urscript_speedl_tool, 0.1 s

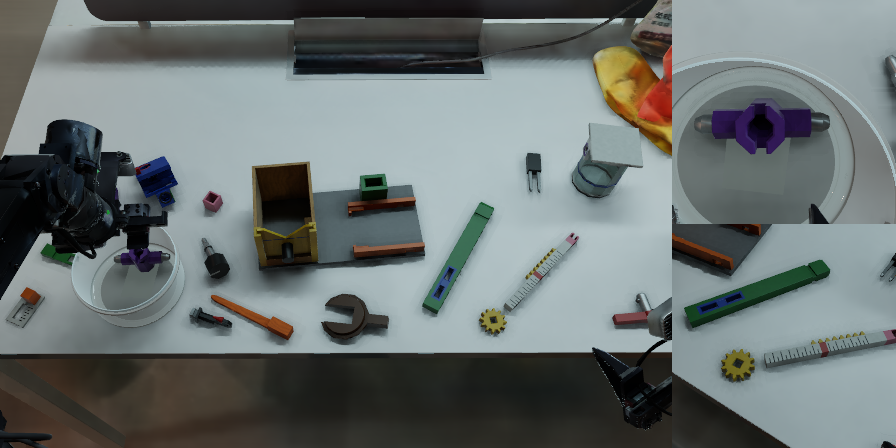R 332 648 237, -41 57 71, 86 0 51, 88. L -308 733 413, -1 96 27, 100 -1 6, 46. Camera 852, 0 86 51, 100 0 0

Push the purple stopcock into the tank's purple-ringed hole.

speedl(in_tool([0.000, 0.000, 0.000, 0.02, 0.03, 0.00]), a=5) # right
rq_move(0) # right
speedl(in_tool([0.000, 0.001, 0.022, 0.00, 0.00, 0.00]), a=5) # left
rq_move(123) # left
